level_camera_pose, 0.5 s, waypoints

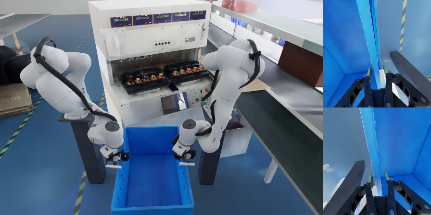R 136 973 869, -2 98 18, -100 -1 -6, 44. L -257 968 850, -3 98 19, -100 -3 -4, 44. Camera 800, 0 55 83, 100 0 0
R534743467498598518400499494044 L436742462497598519400497496044

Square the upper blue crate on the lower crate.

R534744467499598518400500494044 L436742463497598519400497495044
